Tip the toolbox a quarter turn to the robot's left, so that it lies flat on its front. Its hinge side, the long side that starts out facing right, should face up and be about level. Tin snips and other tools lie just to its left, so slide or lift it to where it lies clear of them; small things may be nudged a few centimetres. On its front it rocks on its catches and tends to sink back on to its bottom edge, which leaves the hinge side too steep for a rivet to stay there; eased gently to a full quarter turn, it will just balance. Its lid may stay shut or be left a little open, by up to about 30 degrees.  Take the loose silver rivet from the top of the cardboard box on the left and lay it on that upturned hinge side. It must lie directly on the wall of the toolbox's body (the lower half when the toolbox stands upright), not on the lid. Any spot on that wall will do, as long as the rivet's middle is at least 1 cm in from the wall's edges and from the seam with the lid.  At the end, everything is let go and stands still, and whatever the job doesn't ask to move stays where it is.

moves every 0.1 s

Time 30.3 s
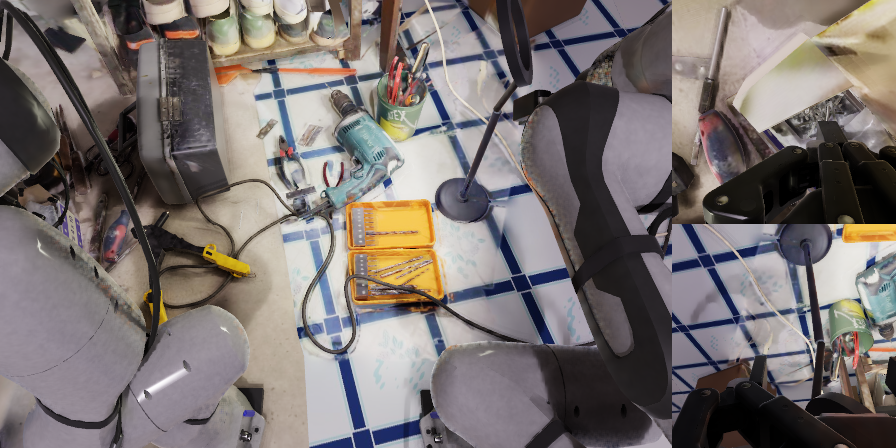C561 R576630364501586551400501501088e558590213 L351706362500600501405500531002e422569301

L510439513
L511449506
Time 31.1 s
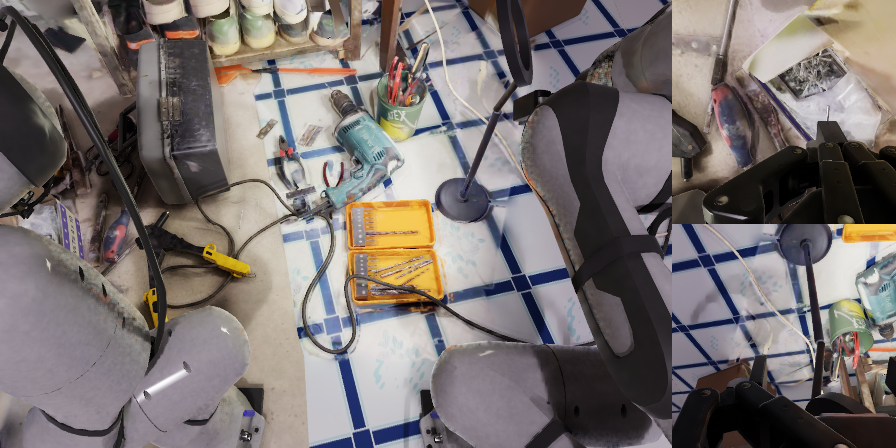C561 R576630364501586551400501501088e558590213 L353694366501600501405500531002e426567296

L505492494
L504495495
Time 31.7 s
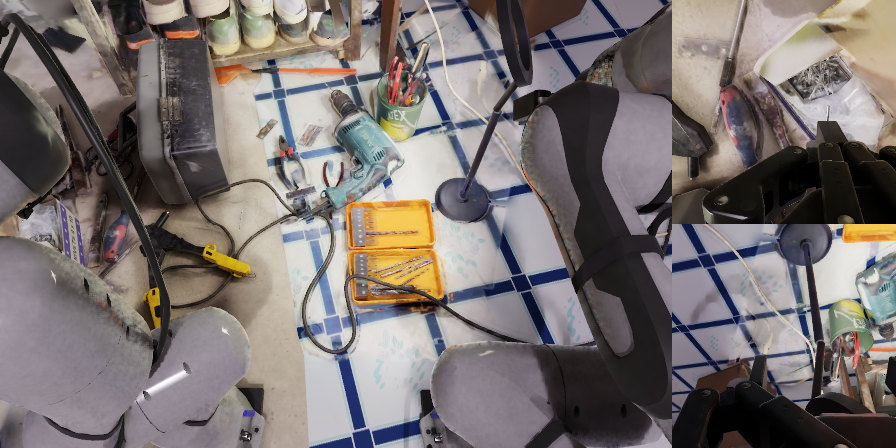C561 R576630364501586551400501501088e558590213 L354692364500600500405500530002e428566293

L499502502
L498501502
L498501502
L498501502
L498501502
L498501502
L498501502
L508488508500506500498
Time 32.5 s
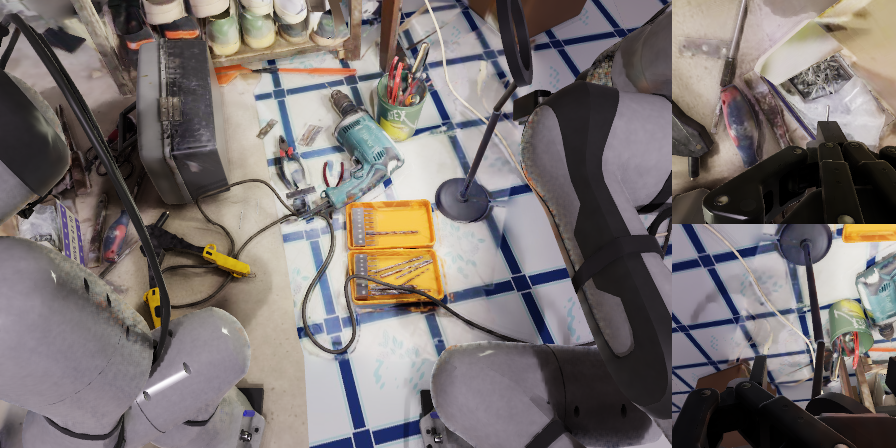C561 R576630364501586551400501501088e558590213 L354692364500600500405500531002e428566293

L519476514500512500498
L538464523500520500498
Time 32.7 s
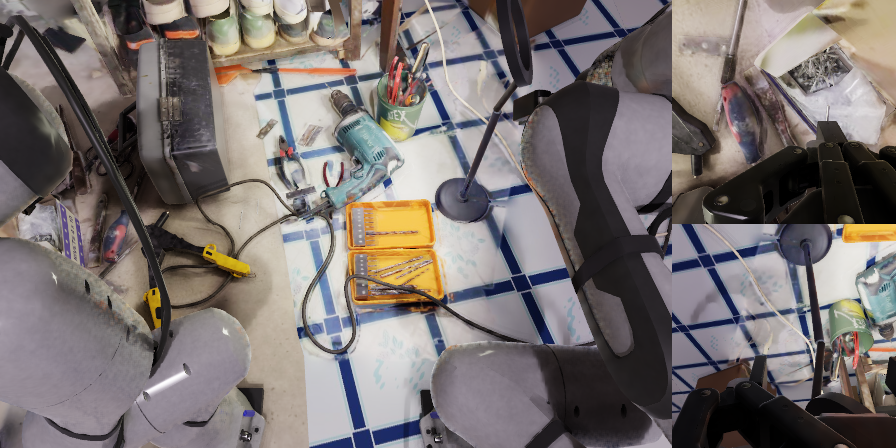C561 R576630364501586551400501501088e558590213 L356690367499600500406499535002e429566293

L555456529500525499498
L567457532500529499498
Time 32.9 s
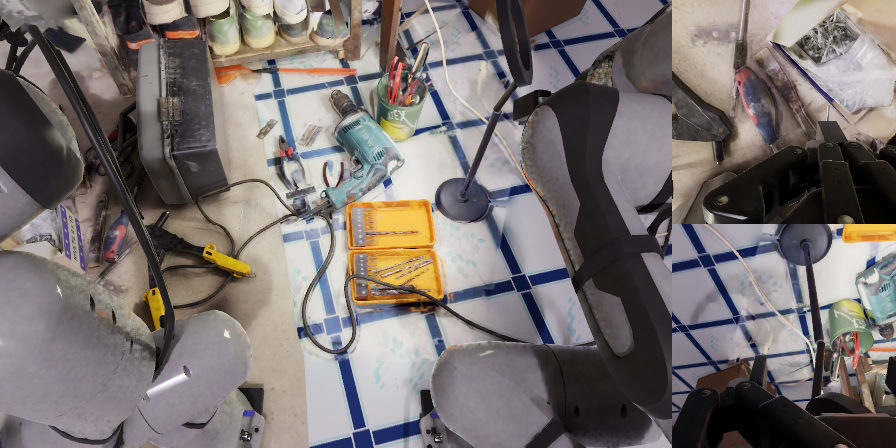C561 R576630364501586551400501501088e558590213 L364684372499600500411499546002e432565290

L572461532500530499498
L574469531500531499498
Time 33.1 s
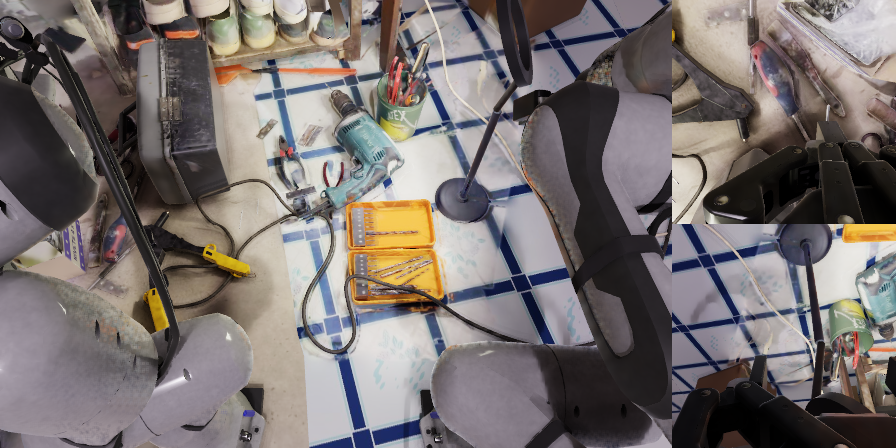C561 R576630364501586551400501501088e558590213 L375679379499600501419499558002e436564288

L574475530499531499498
L574482530499531499498
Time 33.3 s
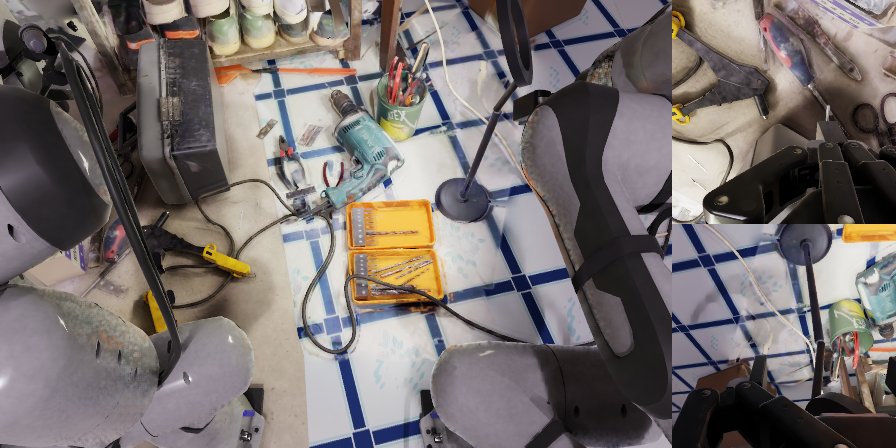C561 R576630364501586551400501501088e558590213 L386675384499600501428499569002e438563286

L574485531499531499498
L573489533499531499498
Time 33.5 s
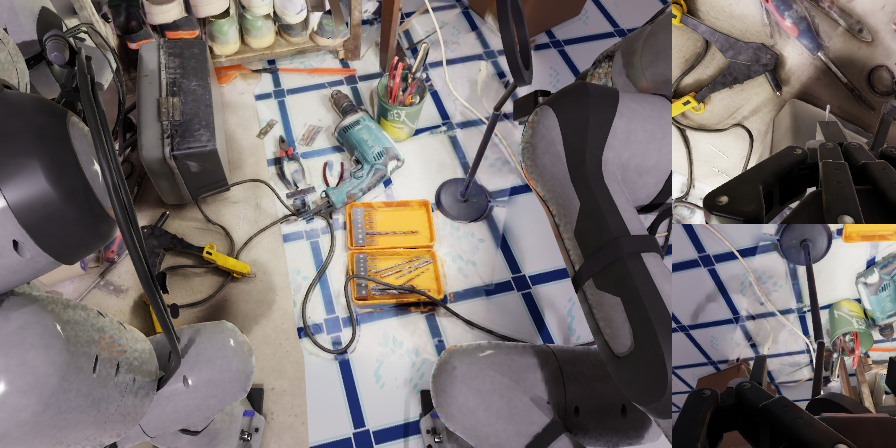C561 R576630364501586551400501501088e558590213 L398674389499600501439498579002e440563286

L572492536499531499498
L571499539498531498498
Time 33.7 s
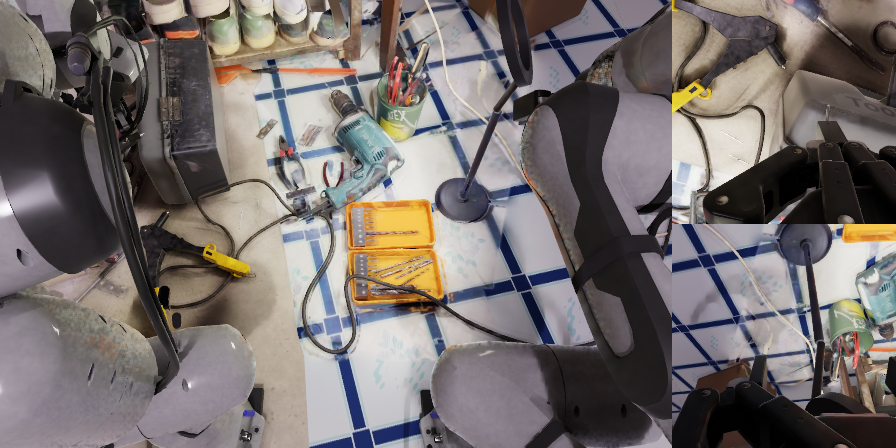C561 R576630364501586551400501501088e558590213 L409672395498600502451497587002e441563287

L570506542498530498498
L557513538497526498498
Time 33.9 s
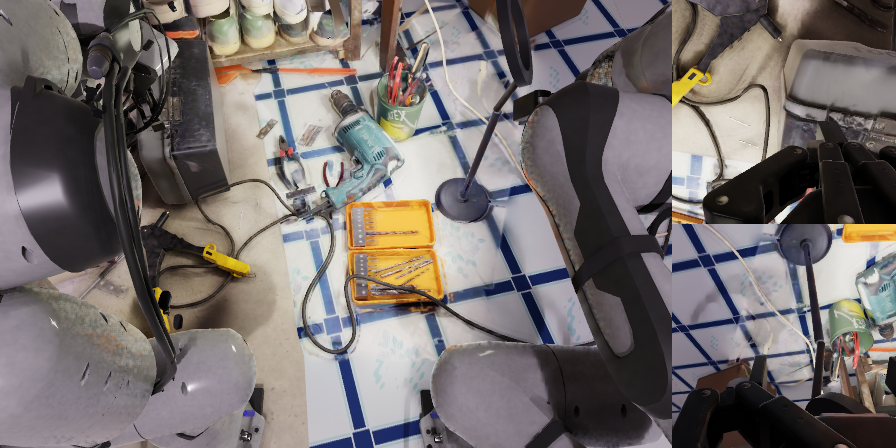C561 R576630364501586551400501501088e558590213 L419673400498600502464497593002e442564289

L544519534497522497498
L524523524498515497498
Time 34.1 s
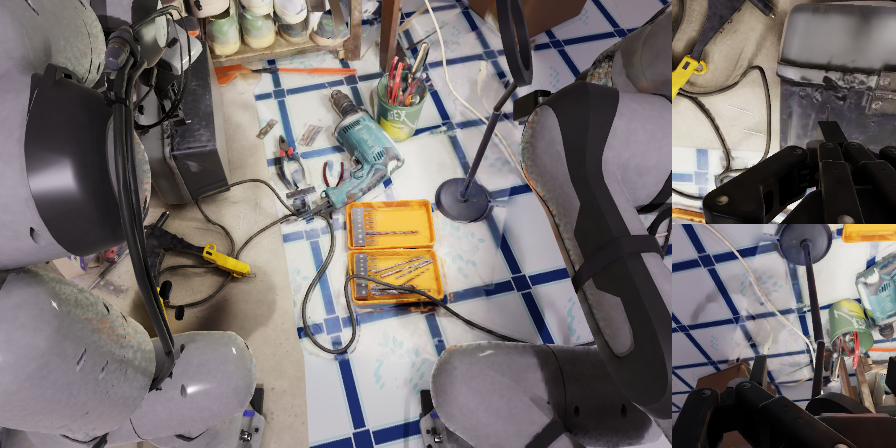C561 R576630364501586551400501501088e558590213 L426675404498600500473499596002e442564294

L510525516499509498498
L503522511500505498498
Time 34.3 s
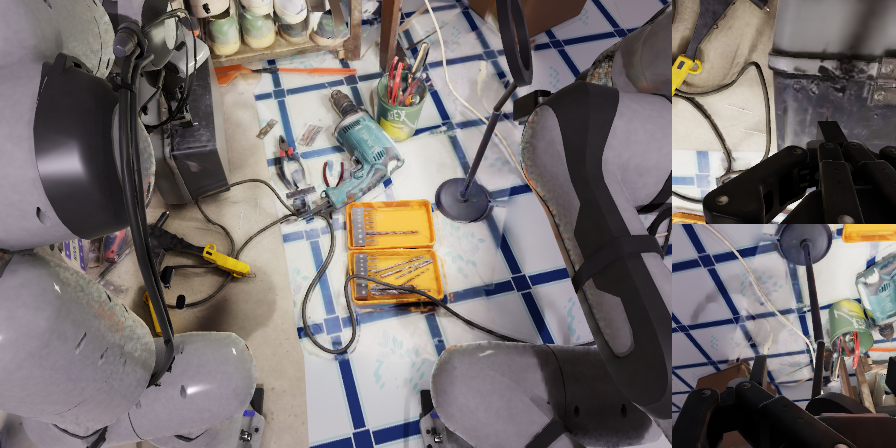C561 R576630364501586551400501501088e558590213 L428679406498600499476500597002e442565297

L501518508501504498498
L501512506501503498498
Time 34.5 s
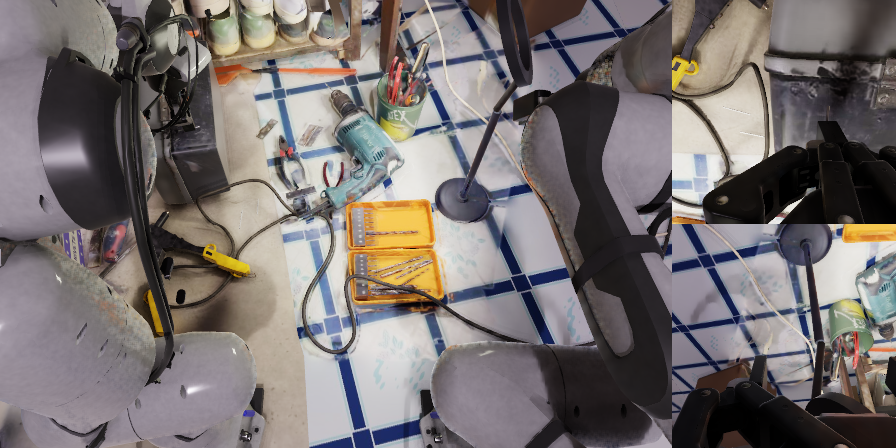C561 R576630364501586551400501501088e558590213 L428681406499600499477501597002e442566299

L501509505501503498498
L501506505501503498498
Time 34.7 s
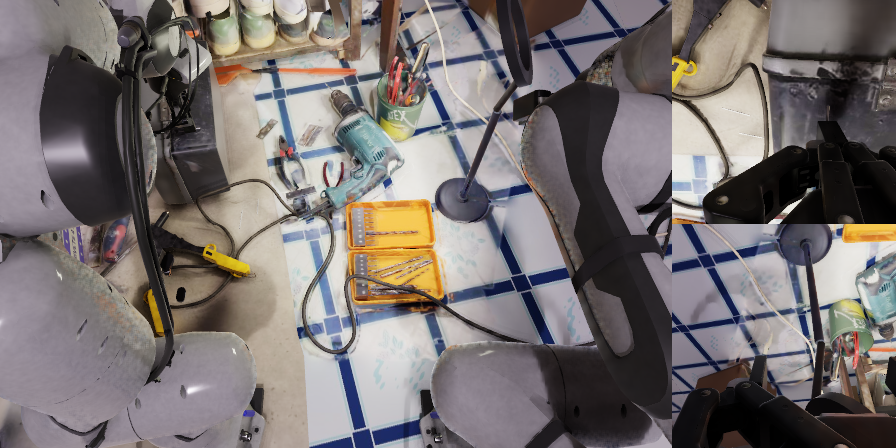C561 R576630364501586551400501501088e558590213 L428682406499600499477501597002e442566300

L501504504501503498498
L501503504501503498514
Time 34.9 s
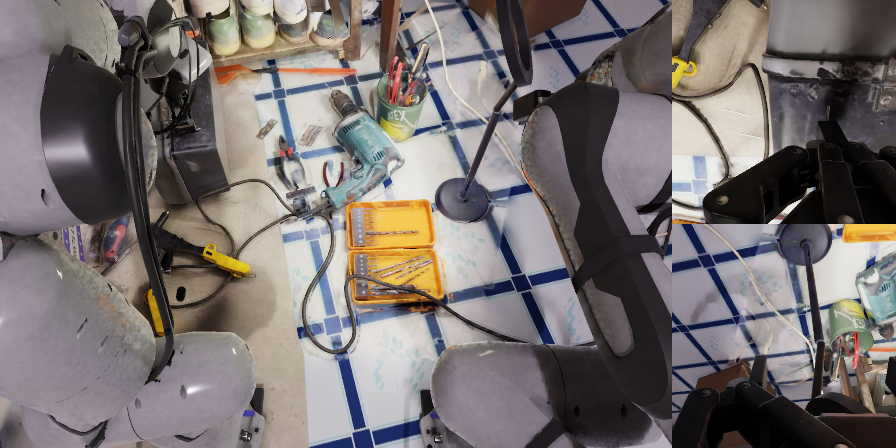C561 R576630364501586551400501501088e558590213 L428683406499600499477501597003e442566300

L501503505502503498511
L501502505502503498509
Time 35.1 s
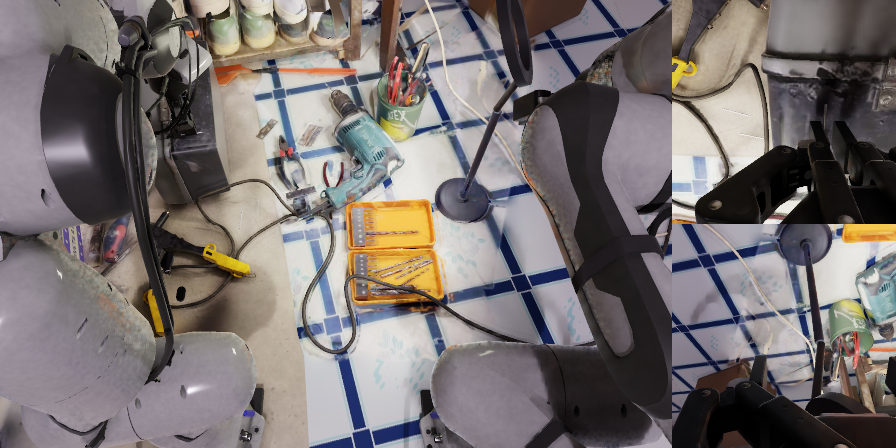C561 R576630364501586551400501501088e558590213 L428683407499600499478501597013e442566300

L501502504501502498500
L502501503
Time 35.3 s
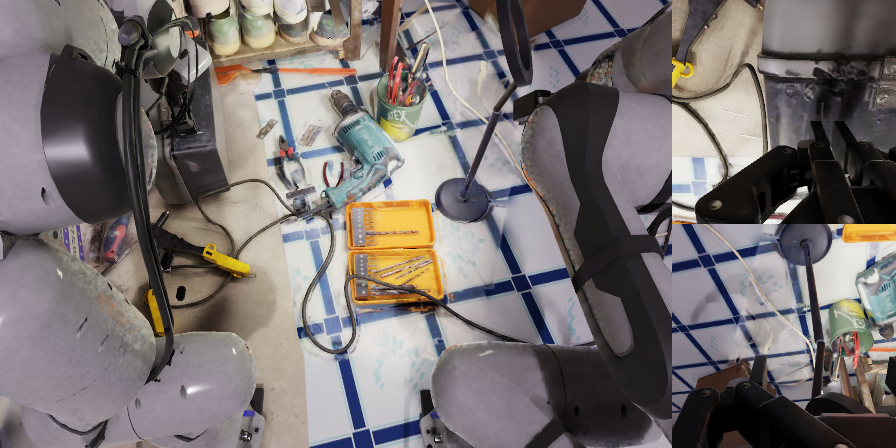C561 R576630364501586551400501501088e558590213 L428683407499600499479500598013e441566300

L502499502
L501491502
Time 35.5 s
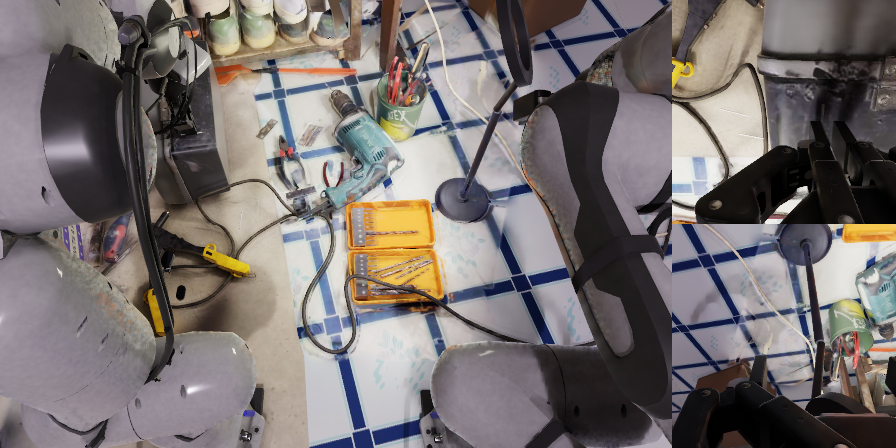C561 R576630364501586551400501501088e558590213 L428683407499600499479501598013e441566300

L502483502
L502468502
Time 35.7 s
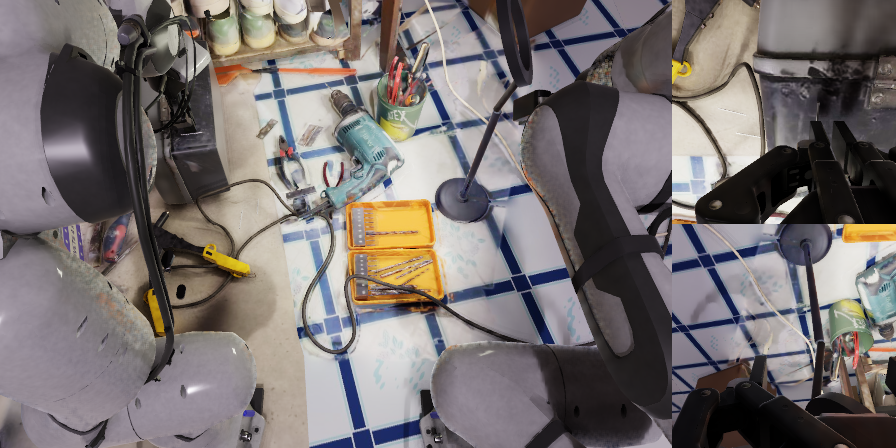C561 R576630364501586551400501501088e558590213 L427682408499600500479500598013e441566300

L502456499
L502450495
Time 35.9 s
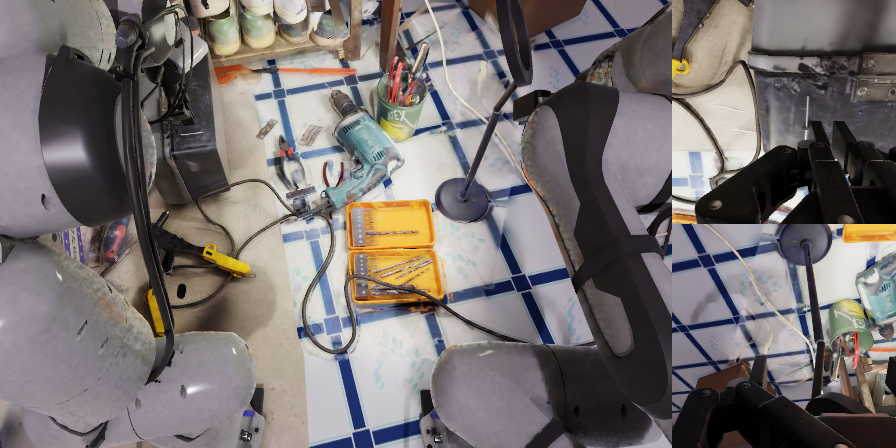C561 R576630364501586551400501501088e558590213 L427677409499600501479499598013e442566299

L502449493
L503463492
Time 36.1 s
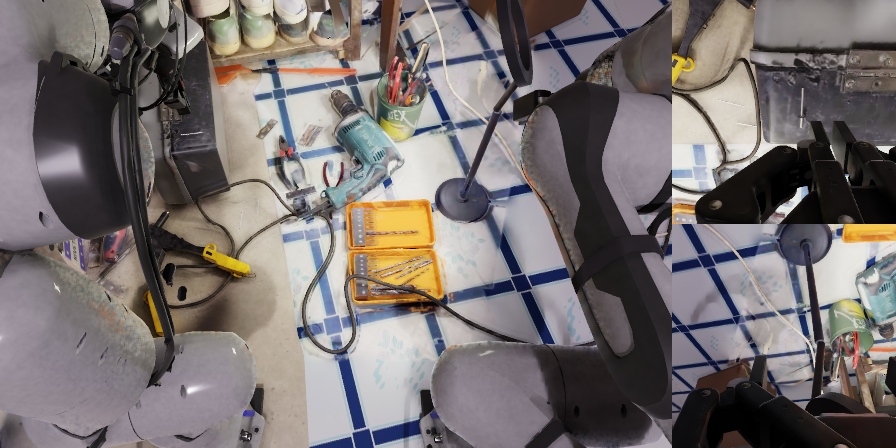C561 R576630364501586551400501501088e558590213 L427670410499600502479498598013e442565296

L503478492
L503490492
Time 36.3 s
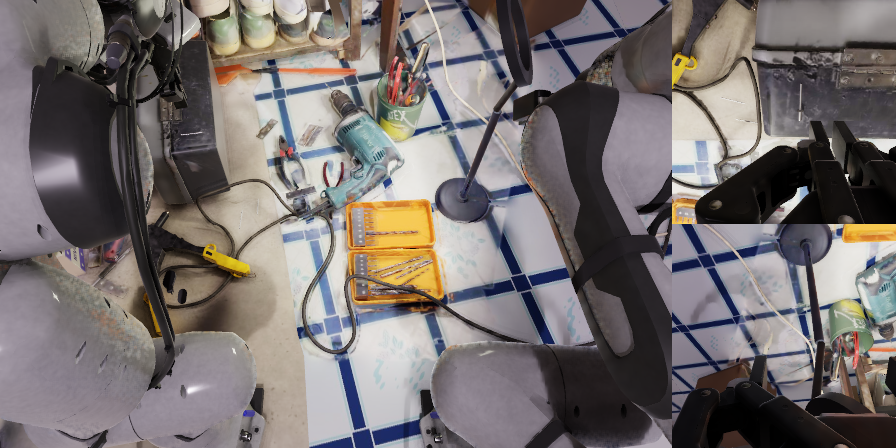C561 R576630364501586551400501501088e558590213 L427667409499600502479498598013e442565295

L503496492
L503497493
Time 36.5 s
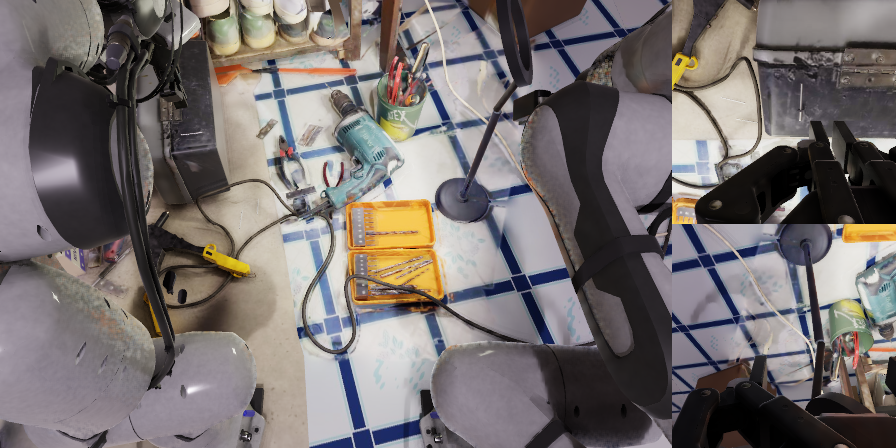C561 R576630364501586551400501501088e558590213 L427667409499600502479498598013e442565295

L503497493
L502496495
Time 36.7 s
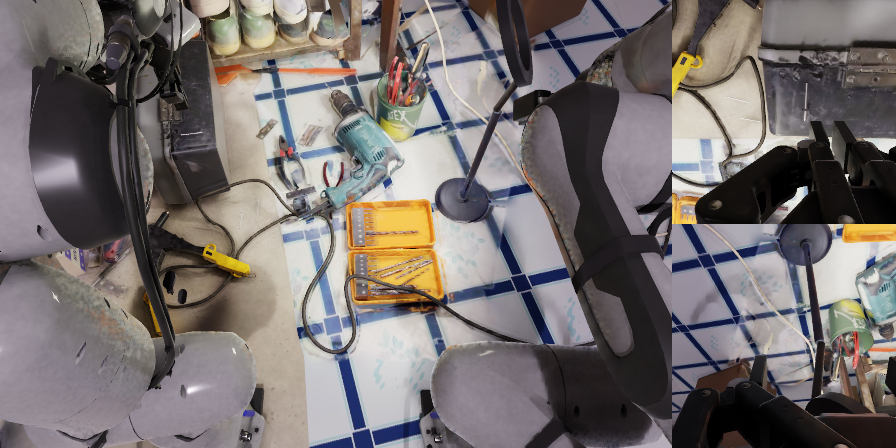C561 R576630364501586551400501501088e558590213 L428667408500600500479499598013e442565295

L501496497
L500496498
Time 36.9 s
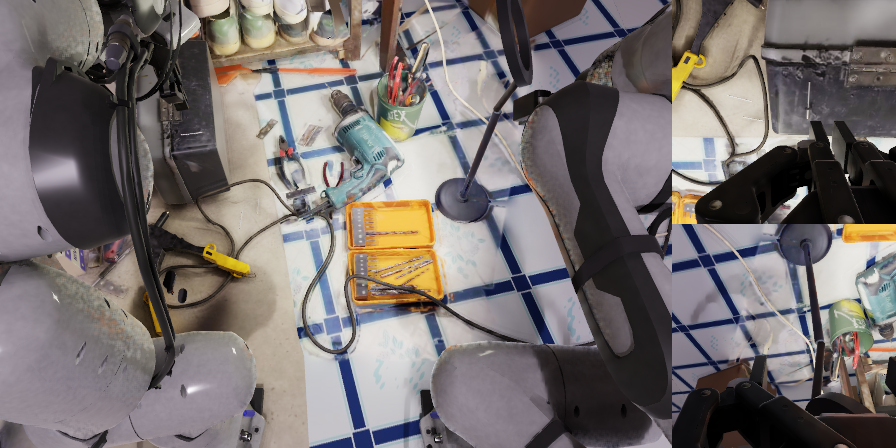C561 R576630364501586551400501501088e558590213 L428666408500600499479501598013e442564294

L500497499
hold
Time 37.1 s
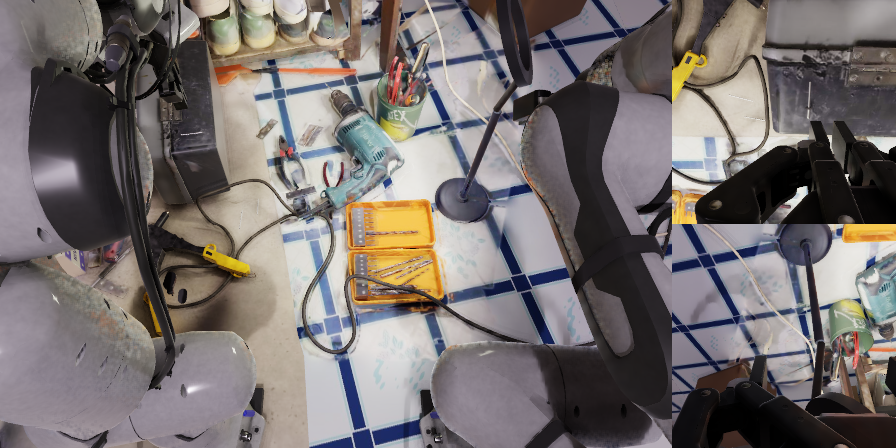C561 R576630364501586551400501501088e558590213 L428666408500600499479501598013e442564294

hold
hold
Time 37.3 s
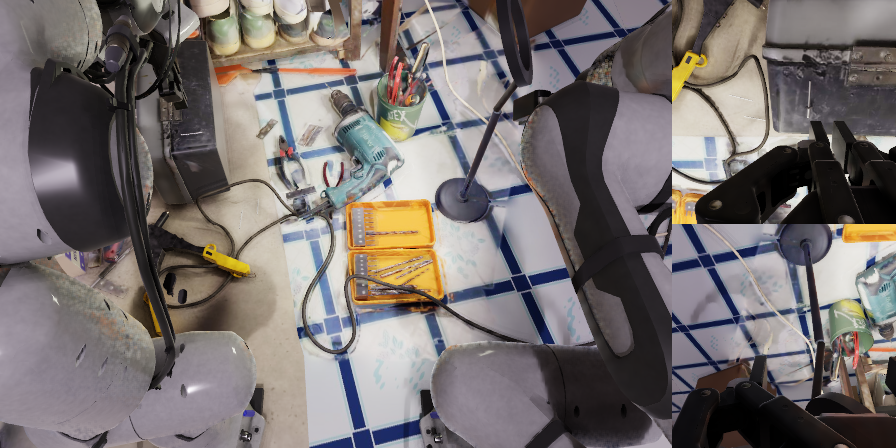C561 R576630364501586551400501501088e558590213 L428666408500600499479501598013e442564294

hold
hold
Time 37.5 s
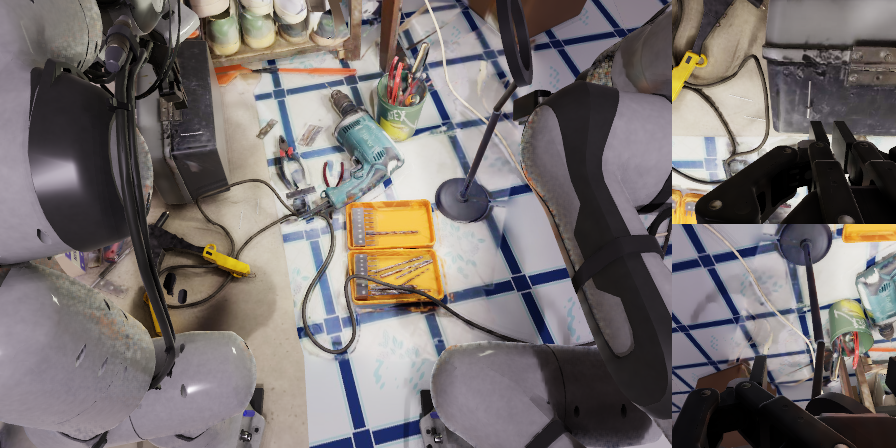C561 R576630364501586551400501501088e558590213 L428666408500600499479501598013e443564294

hold
hold
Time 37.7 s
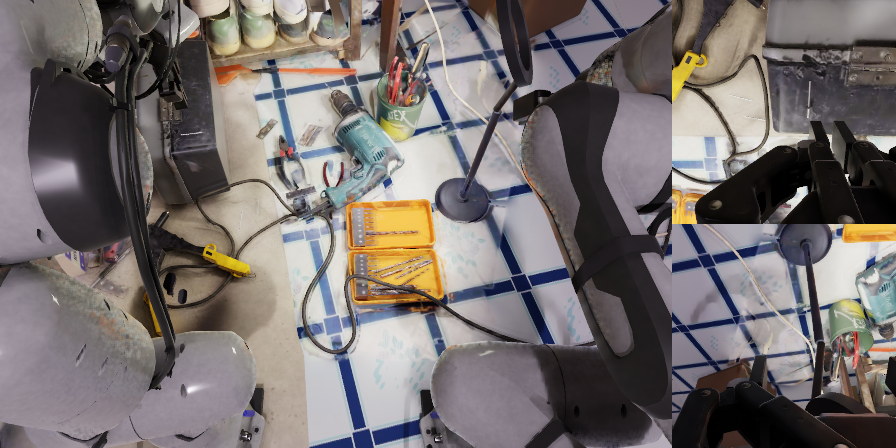C561 R576630364501586551400501501088e558590213 L428666408500600499479501598013e443564294

hold
hold
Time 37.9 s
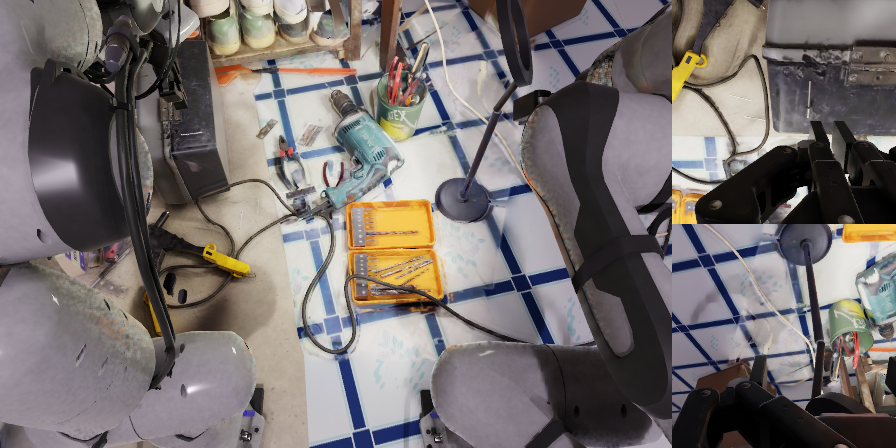C561 R576630364501586551400501501088e558590213 L428666408500600499479501598013e443564294

hold
hold
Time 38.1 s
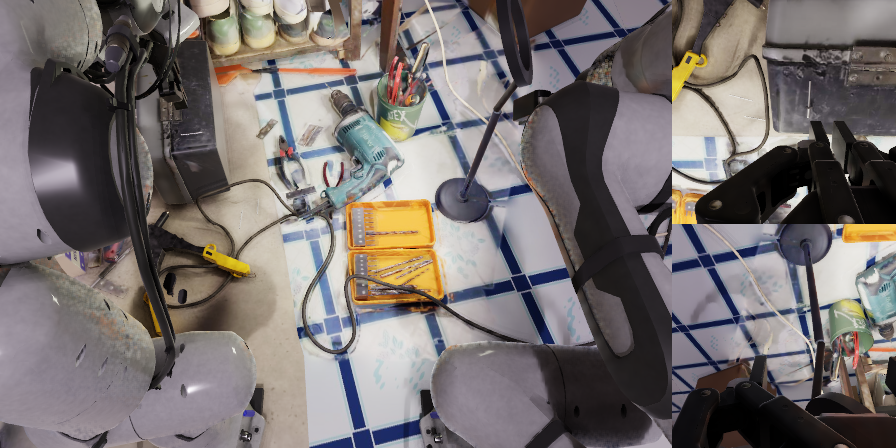C561 R576630364501586551400501501088e558590213 L428666408500600499479501598013e443564294

hold
hold
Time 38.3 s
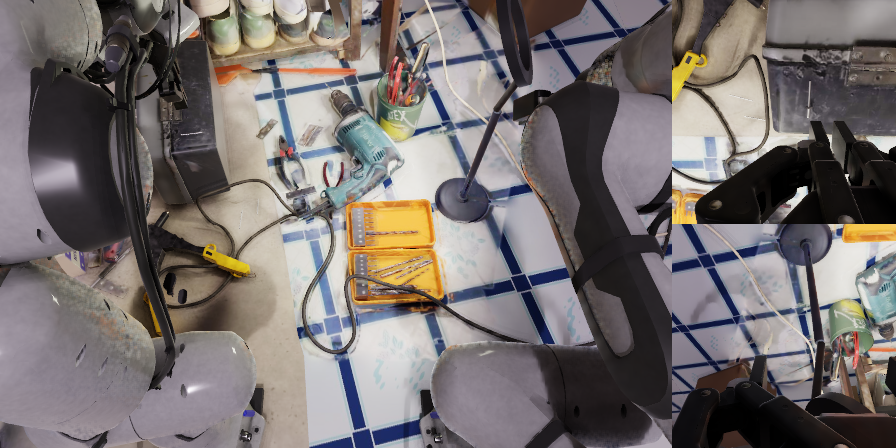C561 R576630364501586551400501501088e558590213 L428666408500600499479501598013e443564294

done
